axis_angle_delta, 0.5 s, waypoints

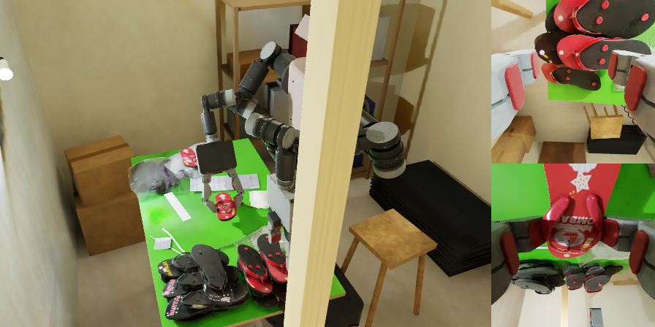R 397 50 58, 0 54 -84, -100 6 4, 55. L 330 427 167, -4 0 -100, 1 -100 0, 105. Camera 746 1242 1120, -28 -78 -56, -94 34 0

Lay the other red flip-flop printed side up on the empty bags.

right position: -1.3 -20.4 3.8; rotation: -0.19 0.98 0.07 9.2; gripper: 0.2
left position: 0.0 0.0 0.0; rotation: -0.89 0.43 -0.17 0.1; gripper: 10.6
